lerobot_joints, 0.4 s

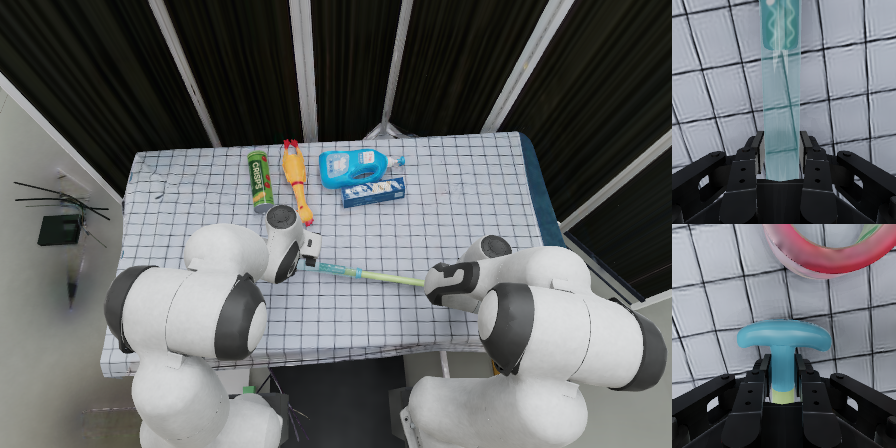R joints -19 6 2 -164 -1 169 40, 337 -353 41, 0 0 -100, -98 20 0, 19. L joints -7 16 -8 -146 7 162 35, 432 125 39, 0 0 -100, -98 20 0, 29. Camera 39 23 1182, 41 -2 -91, -4 -100 1
{"right_j1.pos": -19.0, "right_j2.pos": 5.7, "right_j3.pos": 1.8, "right_j4.pos": -163.8, "right_j5.pos": -0.8, "right_j6.pos": 169.4, "right_j7.pos": 39.9, "right_grip.pos": 22, "left_j1.pos": -6.6, "left_j2.pos": 15.8, "left_j3.pos": -8.1, "left_j4.pos": -146.2, "left_j5.pos": 7.0, "left_j6.pos": 161.8, "left_j7.pos": 35.3, "left_grip.pos": 34}

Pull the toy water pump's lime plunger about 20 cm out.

{"right_j1.pos": -18.6, "right_j2.pos": 9.5, "right_j3.pos": 1.3, "right_j4.pos": -163.1, "right_j5.pos": -1.4, "right_j6.pos": 172.3, "right_j7.pos": 40.4, "right_grip.pos": 61, "left_j1.pos": -7.2, "left_j2.pos": 18.5, "left_j3.pos": -7.4, "left_j4.pos": -145.6, "left_j5.pos": 7.9, "left_j6.pos": 163.7, "left_j7.pos": 34.6, "left_grip.pos": 71}
